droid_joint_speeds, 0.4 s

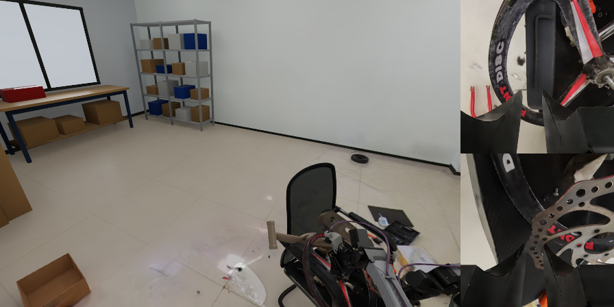R joints 63 73 40 -21 13 -42, 191 -75 107, 46 40 -79, 85 5 53, 18. L joints -31 86 90 -61 -24 -31, 321 177 274, 64 9 -76, 13 -99 0, 21. Camera -65 853 1127, 81 -40 -43, -44 -90 0

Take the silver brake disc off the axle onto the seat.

[0.15, -0.28, -0.54, -0.27, -0.17, 0.17, 1.00, 0.00, 0.00, 0.00, 0.00, 0.00, 0.00, 0.75]
